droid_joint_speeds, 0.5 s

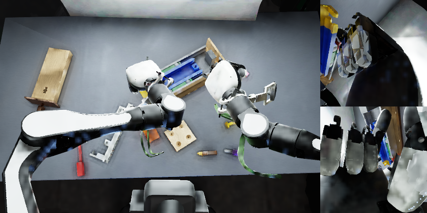R joints -33 -55 43 -99 -38 -4, 442 -197 128, 12 -17 -98, -86 -52 -2, 25, tips 39 97 68, 40 48 75, 25 72 4, 39 72 -9, 55 69 -26. L joints 24 -101 75 73 90 -44, 463 49 56, 27 -43 -86, 85 52 1, 73, tips 24 -120 73, 30 -23 76, 17 -69 6, 32 -69 -7, 46 -70 -20. Camera 155 8 867, 29 2 -96, 0 -100 -2

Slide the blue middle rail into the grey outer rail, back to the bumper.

[0.11, -0.29, 0.24, 0.20, 0.03, -0.09, 0.38, -0.001, 0.018, 0.003, 0.000, -0.018, 0.006, 0.000, 0.000, 0.000, 0.000, 0.000, 0.000, 0.000, 0.000, 0.000, -0.17, 0.25, -0.24, -0.07, 0.04, 0.15, 0.19, 0.000, 0.000, 0.000, 0.000, 0.000, 0.000, 0.000, 0.000, 0.000, 0.000, 0.000, 0.000, 0.000, 0.000, 0.000]
